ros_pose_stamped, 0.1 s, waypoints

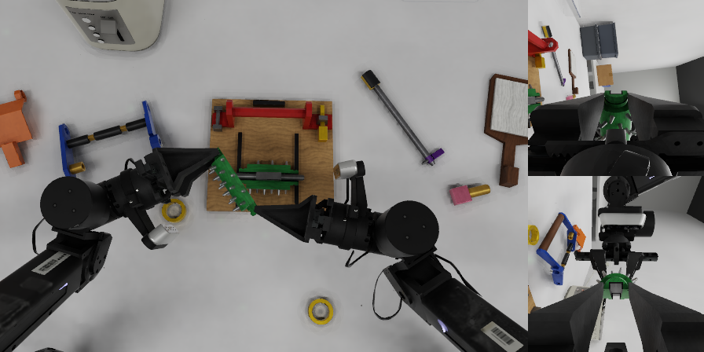R 249 6 189, 17 98 -1, -12 3 99, 27. L 326 77 197, 41 -91 7, -11 2 99, 27. Camera 160 5 759, 24 0 -97, 2 -100 0
right_pose: {position: {x: 0.2493, y: 0.0055, z: 0.1891}, orientation: {x: 0.020, y: 0.710, z: 0.696, w: 0.104}}
right_gripper: {position: 0.0274}
left_pose: {position: {x: 0.3263, y: 0.0771, z: 0.1965}, orientation: {x: 0.673, y: 0.114, z: 0.186, w: 0.707}}
left_gripper: {position: 0.0274}

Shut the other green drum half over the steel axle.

right_pose: {position: {x: 0.2491, y: 0.0057, z: 0.1890}, orientation: {x: 0.022, y: 0.712, z: 0.695, w: 0.098}}
right_gripper: {position: 0.0003}
left_pose: {position: {x: 0.3263, y: 0.0771, z: 0.1965}, orientation: {x: 0.672, y: 0.113, z: 0.187, w: 0.707}}
left_gripper: {position: 0.0003}
